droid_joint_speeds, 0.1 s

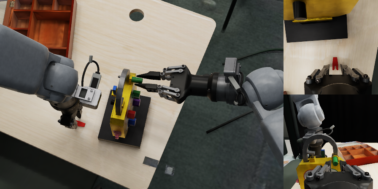R joints -8 70 -37 69 44 -4 -62, 457 190 192, -20 95 -23, 98 19 -5, 23. L joints 121 48 -36 -109 -60 20 15, 344 336 13, 0 0 -100, -99 -16 0, 30. Camera 108 33 1015, 35 15 -92, 40 -92 0

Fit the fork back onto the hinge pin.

[0.00, 0.00, 0.00, 0.00, 0.00, 0.00, 0.00, 0.74, 0.01, 0.00, 0.00, 0.00, 0.00, 0.00, -0.01, 0.66]
